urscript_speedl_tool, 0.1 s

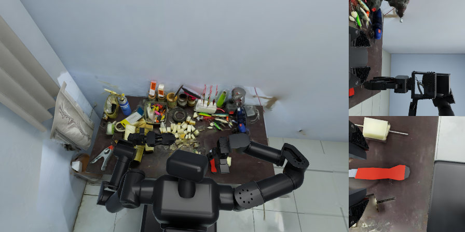R 268 1238 373, -1 100 0, -100 -1 -3, 48. L 3 1123 468, 100 3 4, 4 0 -100, 0. Camera 1336, 1 87 49, 100 -1 0

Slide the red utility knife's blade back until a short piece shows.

halt
